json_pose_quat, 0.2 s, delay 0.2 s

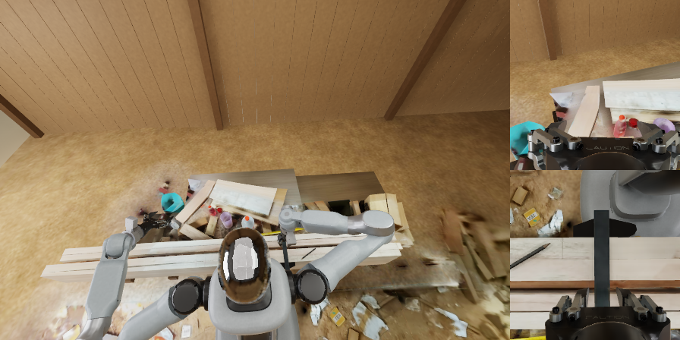R 254 -191 248, -10 0 -100, 1 100 0, 41. L 417 457 410, 75 -29 -59, -35 -94 1, 101. Camera -109 -35 1417, 62 -1 -78, -6 -100 -3
{"right": {"position": [0.254, -0.191, 0.248], "rotation": [0.048, -0.003, -0.999, -0.002], "gripper": 0.041}, "left": {"position": [0.417, 0.457, 0.410], "rotation": [0.085, 0.879, -0.157, 0.442], "gripper": 0.101}}

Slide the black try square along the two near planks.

{"right": {"position": [0.256, -0.192, 0.236], "rotation": [0.047, -0.004, -0.999, -0.002], "gripper": 0.042}}
